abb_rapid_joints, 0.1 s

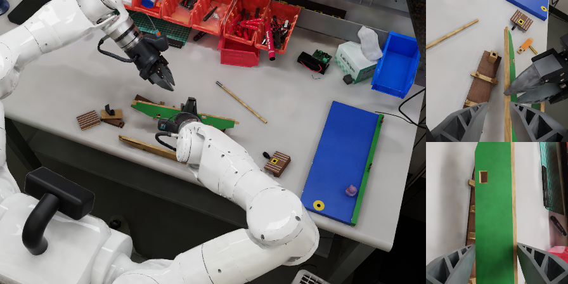R joints 33 -50 -41 -117 46 22 6, 497 23 91, 54 53 -66, 69 17 70, 38. L joints -19 -54 23 -57 -71 40 -74, 531 86 158, -2 -67 -74, -87 -35 34, 20. Camera -101 -397 1181, 45 24 -86, 48 -88 0
T_ROB_R: MoveAbsJ [33.1,-50.0,-41.1,-116.6,45.8,21.8,6.0], vmax, fine, tool0;
T_ROB_R: g_MoveTo 38.0;
T_ROB_L: MoveAbsJ [-19.2,-54.1,22.9,-56.6,-70.5,39.6,-74.4], vmax, fine, tool0;
T_ROB_L: g_MoveTo 19.8;

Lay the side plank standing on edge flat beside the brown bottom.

T_ROB_R: MoveAbsJ [31.8,-47.6,-43.5,-120.6,39.2,22.2,-3.2], vmax, fine, tool0;
T_ROB_R: g_MoveTo 0.0;
T_ROB_L: MoveAbsJ [-19.9,-54.4,24.5,-56.8,-71.5,39.1,-73.9], vmax, fine, tool0;
T_ROB_L: g_MoveTo 19.5;
